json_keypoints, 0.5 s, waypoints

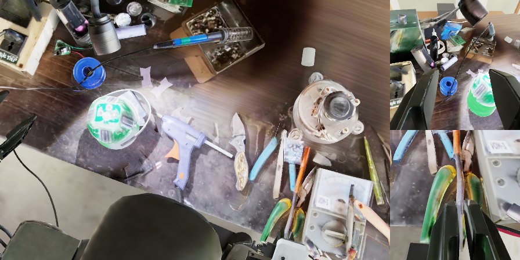R 143 -162 27, 81 7 -58, 9 -100 0, 5. L 154 285 224, 91 -32 -27, -32 -95 4, 49. Camera 111 -7 1017, 14 6 -99, 39 -92 0
{"right": {"points": [46.0, -171.1, 96.8, 142.0, -149.8, 26.9, 144.2, -175.1, 26.8]}, "left": {"points": [44.8, 323.5, 256.2, 142.8, 252.8, 225.2, 164.7, 317.8, 222.2]}}

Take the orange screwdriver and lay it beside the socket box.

{"right": {"points": [46.9, -173.1, 144.6, 144.1, -147.5, 78.4, 147.3, -167.2, 78.4]}, "left": {"points": [70.8, 290.1, 244.7, 156.8, 212.1, 205.3, 181.8, 255.7, 205.8]}}
